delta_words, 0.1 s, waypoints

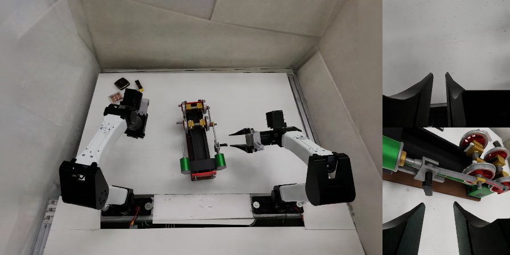R 171 818 419, -97 24 1, -13 -53 84, 42. L -223 809 440, 2 93 36, 99 4 -14, 18. Camera 953, 0 86 51, 100 0 0

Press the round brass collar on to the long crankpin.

R right 12 down 12 near 2 tipnear 8 cw 2 tipright 3 open 1 L right 7 down 2 away 4 tipaway 1 cw 3 tipright 2 open 1
